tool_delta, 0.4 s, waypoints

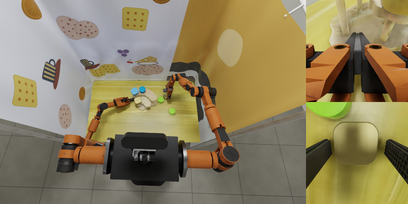R 145 1342 581, -6 100 -1, -13 0 99, 72. L -172 1350 538, 75 52 42, 48 1 -88, 0. Camera 1377, 1 93 35, 100 -1 0

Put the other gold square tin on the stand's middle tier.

R500499510500500500459 L498501500499499500500
